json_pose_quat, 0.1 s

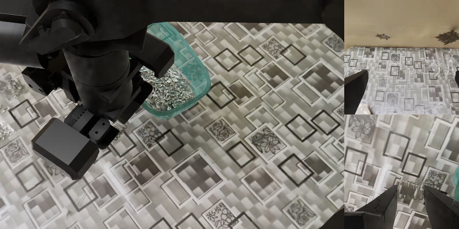R 343 5 82, 2 2 -100, 28 -96 -2, 24. L 352 305 289, 77 -1 -63, 0 -100 1, 86. Camera 130 88 540, 35 -29 -89, -64 -77 0
{"right": {"position": [0.343, 0.005, 0.082], "rotation": [0.009, -0.990, -0.143, -0.011], "gripper": 0.024}, "left": {"position": [0.352, 0.305, 0.289], "rotation": [0.007, 0.904, 0.001, 0.428], "gripper": 0.086}}

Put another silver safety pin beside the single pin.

{"right": {"position": [0.323, 0.047, 0.061], "rotation": [0.007, -0.978, -0.207, -0.019]}}
